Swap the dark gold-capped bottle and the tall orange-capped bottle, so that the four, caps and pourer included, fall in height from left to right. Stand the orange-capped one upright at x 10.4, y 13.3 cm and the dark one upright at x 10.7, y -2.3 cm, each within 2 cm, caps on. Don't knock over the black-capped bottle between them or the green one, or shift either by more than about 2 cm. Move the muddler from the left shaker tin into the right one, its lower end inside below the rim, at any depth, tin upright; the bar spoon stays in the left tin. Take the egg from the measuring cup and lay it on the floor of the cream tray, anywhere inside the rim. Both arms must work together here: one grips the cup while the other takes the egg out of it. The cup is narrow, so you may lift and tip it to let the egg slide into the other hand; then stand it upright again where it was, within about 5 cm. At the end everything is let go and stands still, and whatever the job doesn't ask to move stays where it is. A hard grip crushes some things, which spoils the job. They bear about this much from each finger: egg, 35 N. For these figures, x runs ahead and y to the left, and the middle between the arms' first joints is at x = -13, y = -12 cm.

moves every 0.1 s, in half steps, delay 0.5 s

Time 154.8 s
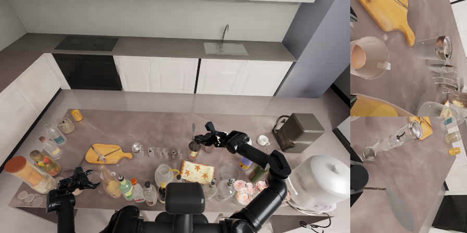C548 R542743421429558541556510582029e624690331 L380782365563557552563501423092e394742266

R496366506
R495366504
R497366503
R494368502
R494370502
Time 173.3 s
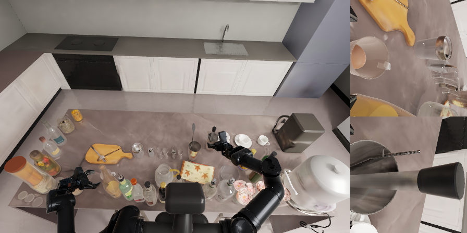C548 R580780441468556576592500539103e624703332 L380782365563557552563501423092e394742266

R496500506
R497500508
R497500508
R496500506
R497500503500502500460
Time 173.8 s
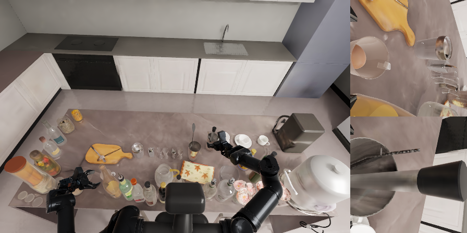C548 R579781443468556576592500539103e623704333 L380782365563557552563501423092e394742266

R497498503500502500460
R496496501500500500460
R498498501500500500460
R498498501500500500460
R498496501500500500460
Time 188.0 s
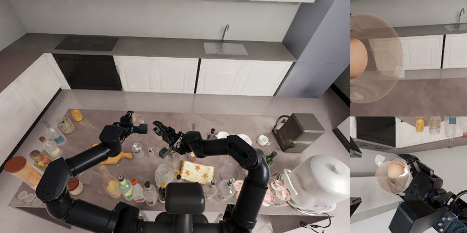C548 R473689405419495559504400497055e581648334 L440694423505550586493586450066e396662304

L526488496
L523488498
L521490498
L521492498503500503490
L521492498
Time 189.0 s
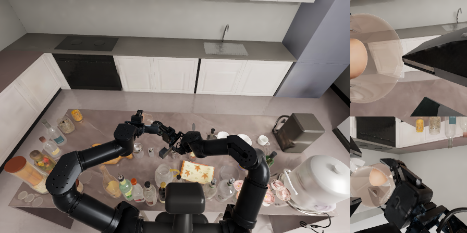C548 R473689405419495559504400497055e581648334 L453690422502550587489586451066e404654309

L506496500
L506498498
L504498499
hold
hold
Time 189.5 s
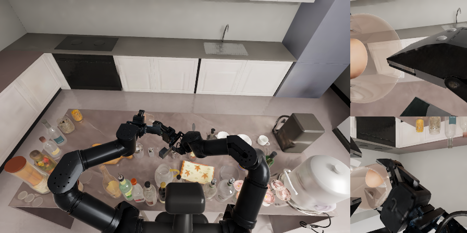C548 R473689405419495559504400497055e581648334 L455690421503550587488586451066e405653310

hold
R490500508
R482500514
R478500515
R483502511e506526521
R485502510e511530523
R489500515
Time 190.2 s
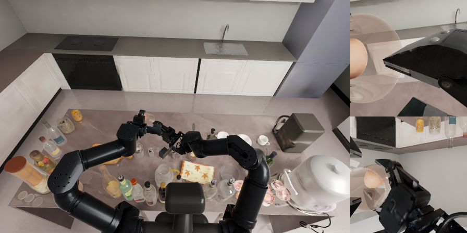C548 R473689405419495559504400497055e580649334 L456689421503549587488587451066e405653310

R489498515
R487500511
R486502508e505522517
R488502507e507526519
R494500511
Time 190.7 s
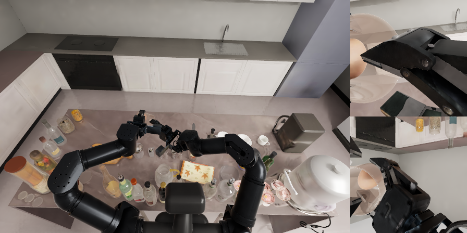C548 R469689408419495558504400497055e579652337 L456689421503549587488586451066e405653310

R495500510
R493500509
R491500505e505520513
R493500505e510524515
R498500507
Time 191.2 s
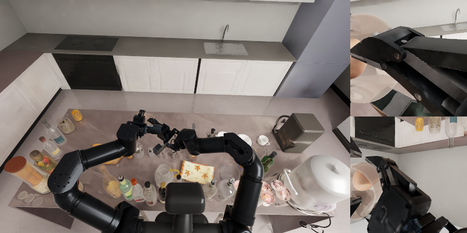C548 R465689410419495558504400497055e578657341 L456689421503549587488586451066e405653310

R499502509
R497500510
R494500507
R493500505e504520511
R493500505e508524514
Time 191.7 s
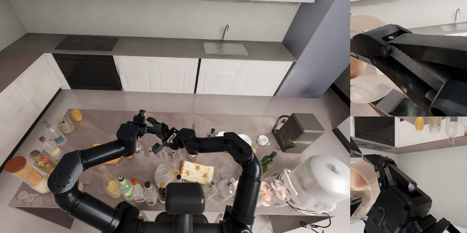C548 R463689411419495558504400497055e579659343 L456689421503549587488586451066e405653310

R498502507
R499502509
R497500510
R496500506
Re505514507
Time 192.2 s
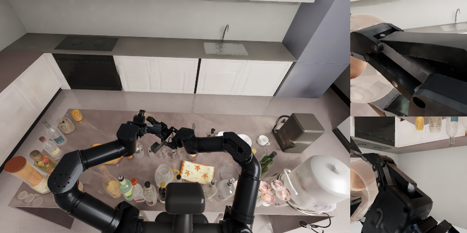C548 R462689412419495558504400497055e578661344 L456689421503549587488587451066e405653310

Re507514506
R503502503
R503504501
hold
R503502503
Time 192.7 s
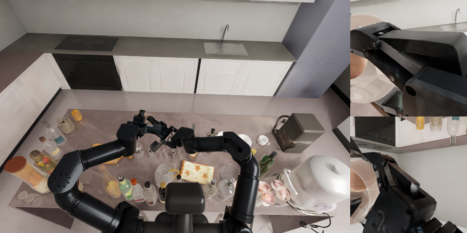C548 R461689414419495558504400497055e578663345 L456689421503549587488587451066e405653310

hold
hold
hold
hold
R502496499505500507500 L500494500503500507490
R502492499510500513500 L502490499508500514490
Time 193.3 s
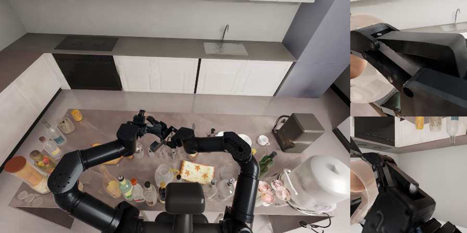C548 R461689414419495558504400497055e579665346 L456689421503549587488587451066e406652310

R502498499510498515500 L501490497511500517490
R503498497510498515500 L501492497511500517490
R504500499510500515500 L500492496510500515490
R504500499510500515500e504540516 L502492495510500515490
R500502496510500513500e503544518 L502492495511500517490
R504500499508500516500 L503494497511500517490
R501502497504500511500 L499500498506498510490
R500502500504500509500 L499500498505498509490
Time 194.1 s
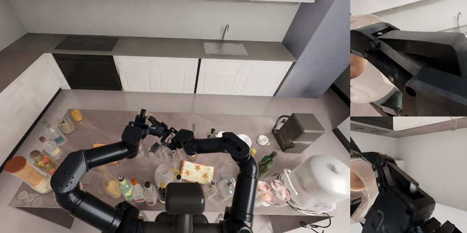C548 R462686414421477557518403487055e579670348 L457686421497541591476588460066e409649309

R499496496506500510500 L501498497506500510490
R499500496505500509500 L503498497504500511490
R499500496505498509500e499530509 L499498496506500510490
R499498498505498509500e501532508 L501496497508500510490
R503502503504500509500 L499498498505498509490
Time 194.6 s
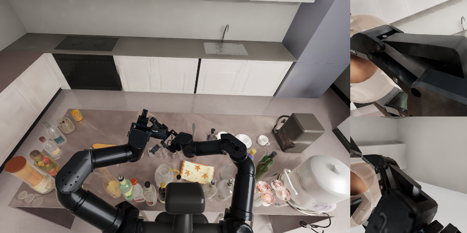C548 R463686413424466555528406480055e579677351 L458683420493533594467588467066e412646310

R503500503505502509500 L501498497503500507490
R502500499505500507500 L501498497505500507490
R499500496505500507500 L501498497505500509490
R499500498505500509500e496528506 L503498497506500510490
R499502496505500509500e498530505 L501500497505498509490
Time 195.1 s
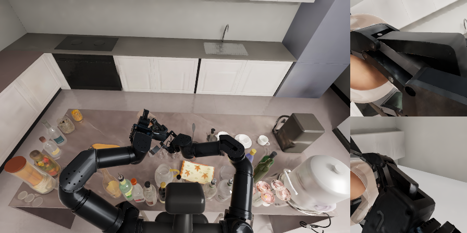C548 R463685412426456552536410475055e579682352 L459682419490526596459587472066e415645310

R502504499504500509500 L501500497505498509490
R500502500503500507500 L503498497505500509490
R499500498504498509500 L503498497505502509490
R499500496505498507500 L501498497505500509490
R497502497
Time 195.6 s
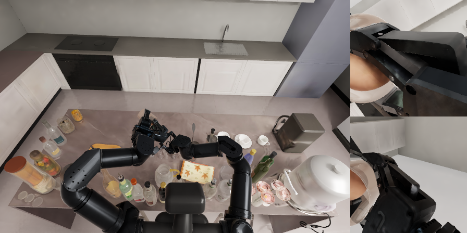C548 R464684412430448549542415469055e578687353 L460680419489521597453585476066e417643310

Re501514502
Re501514502
R501502502
hold
hold
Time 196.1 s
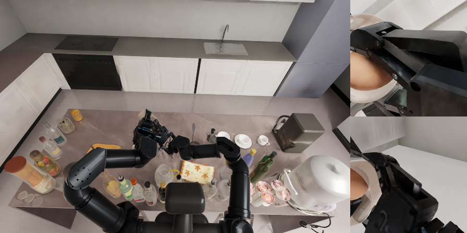C548 R465683412434442547548419466055e577691354 L460679418487515598447582480066e420642311

hold
hold
R500500500500500500495
R502500499500500500495
R502498499500500500494
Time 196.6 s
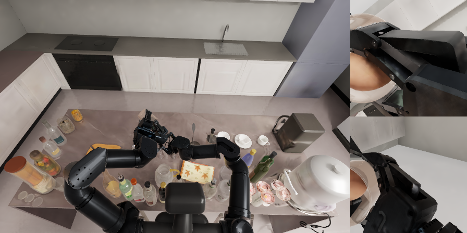C548 R465684412434442547548419466055e577692354 L460679418487515598447582480066e420642312

R502498499500500500494
R500500500496500495494
R498502501494498490494e516496498
R496500501492498486495e518490497
R498500501490496487494
R498500501492496486507
R498500501492496486500
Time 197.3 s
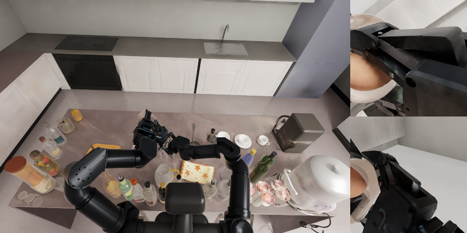C548 R465683412433442547547418466049e578692354 L460680418487515598447582480066e420642312

R501500497496498491500
R506502493
R506504493502498499500
R505504496
R505506496500496500500
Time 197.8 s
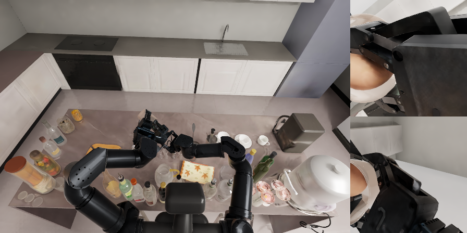C548 R464684412425456549536410475047e581689353 L460680418487516598447582480066e420642312

R505506496500496500507e511512500
R507508497e511512500
R507508497499498498500
R505508496 L496498501
R506508498 L494498502
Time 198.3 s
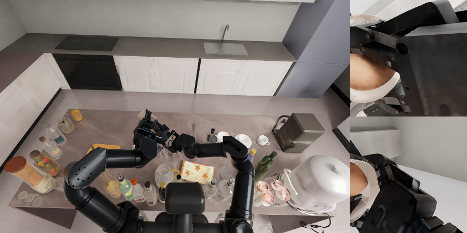C548 R465684411424456548536410475046e583687353 L460680418487515598447582480066e420642312

R506508498 L492498501
R506510498502498499500 L492498501
R507510497 L490496502
R507510497 L492498501
R507510497499498498500 L492498501
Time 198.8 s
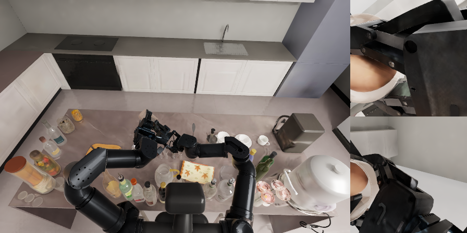C548 R466684410423456546536410475045e585688353 L461680418488516598446582480066e420642312

R506510498 L493498503
R503508501e506510500 L494498502
R503508501e504510500 L494498500
R503508501 L496500500
R503508501
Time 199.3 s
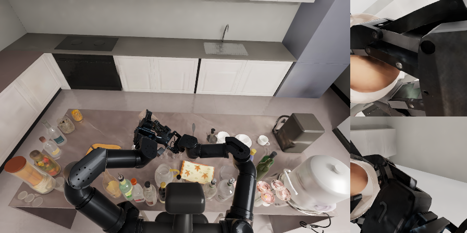C548 R467685409422456544536410474045e586689352 L461680418488516598446582480066e420642312

R501508504
R501508504
R501506504
R501506504
R506510500499500498490
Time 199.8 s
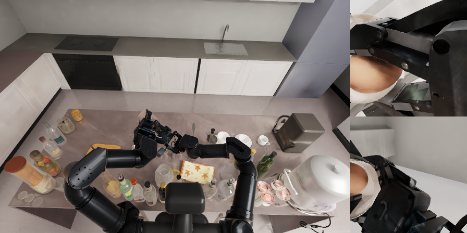C548 R467685408422456544536410474045e587689352 L461680418488515598447582480066e420642312

R510512498
R511514496
R511514496 L494498502
R511516496 L493496503
R511514496 L491496504
R507514497 L488494502
R507514497 L488494502
R507514497 L488494502
R509514496 L488494502
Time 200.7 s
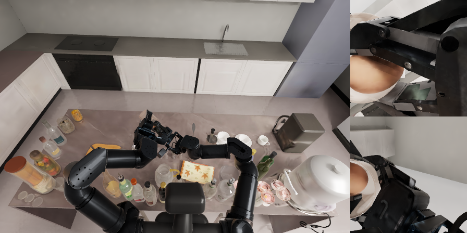C548 R469686407421456544536410474045e589690352 L462680418489516598446582481066e420642312

R509516496 L488494502
R508516499 L490496502
R508516499 L490496502
R508516499 L491496504
R510518498 L491496504
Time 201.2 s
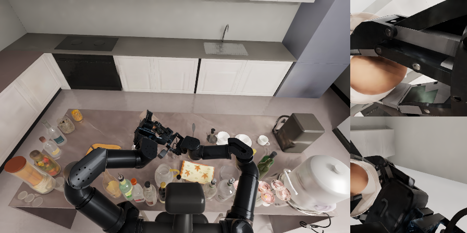C548 R470687407421456543536410474045e590690352 L462680418489516598446582481066e420642312

R510518498 L491496504
R510518498 L492496501
R508518499 L494496502
R504516500 L494496502
R503514501 L494496502
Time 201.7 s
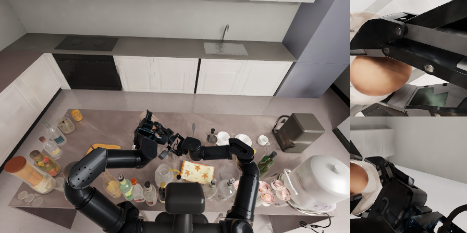C548 R471687405421456543536410474045e591690351 L461680418489516598446582480065e420642312

R503514501 L494496502
R503514501 L494496502
R503514501 L494496502
R503514501 L494496502
R503514501 L494496502
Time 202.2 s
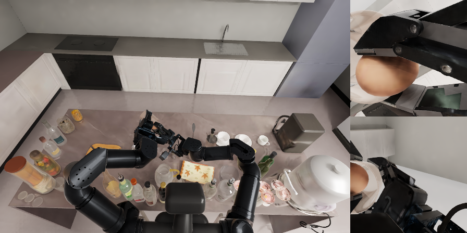C548 R472688405422456543536410474044e593690351 L461680418488516598446582480065e420642312

R503514501 L494496502
R504512500497498499507 L494496502
R507510497 L494496502
R508510499 L498496501
R507504497 L508506499
R507502497 L506506500
R506502498 L504504499
R506502498 L504504499
R507504495
R505504496
hold
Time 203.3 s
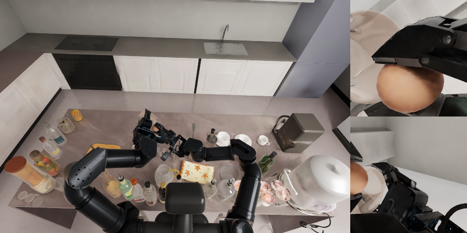C548 R474690405421457544535410475043e594690350 L460679418487515598447582480065e420642312

hold
hold
hold
hold
hold
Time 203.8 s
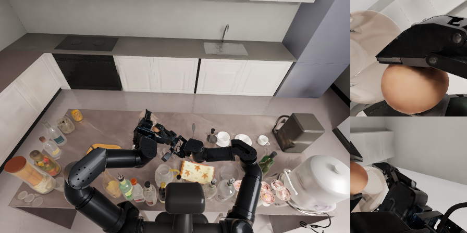C548 R475691404421457543535410475043e595691350 L460679418487515598447582480065e420642312

R504502499500500500490
R506502498
R506504498
R506504498
R506504498
R506504500
R506504498
R506504498
R506504498
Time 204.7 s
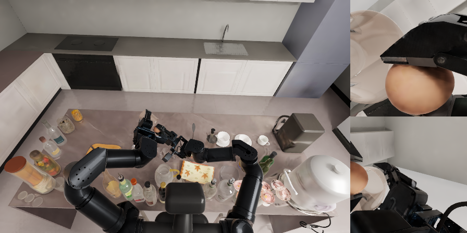C548 R476691404421457543536410475043e596691350 L460679418487515598447582480065e420642312

R506504500
R506504498
R506504498
R504502499
hold
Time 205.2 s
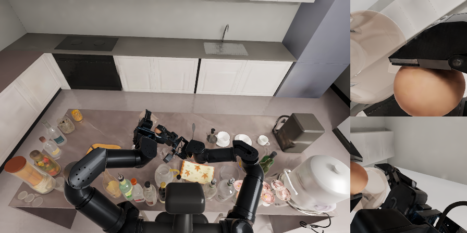C548 R477692403421457543536410475043e597691349 L460679418487515598447582480065e420642312

hold
hold
hold
R503504507499504498490e500500500
R508516525491510493490e502494499
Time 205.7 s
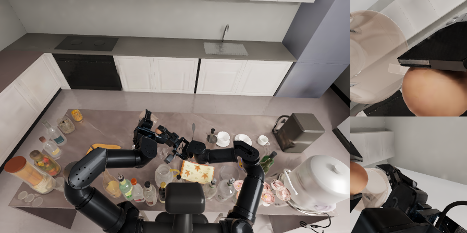C548 R478693403421457543536410475043e598691349 L460679418487515598447582480065e420642312

R517534549482516486490e503488497
R531546567474524478490e507482495
R547562582464532473490e508476493
R564578580456536470490e509472490
R581596571448538465490e511470489
R601608555441538465490e512468487
R616614528435538465490e514466486
R628616497429538467490e513464484
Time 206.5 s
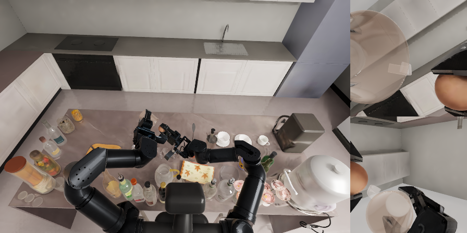C548 R483703415424476561520403488043e599689348 L460679418487515598447582480065e420642312

R627608463428538470490e511464483
R624596432427536473490e511466483
R611580405427532477490e511468483
R599558391431530482490e511472483
R582538384435526487490e511474483
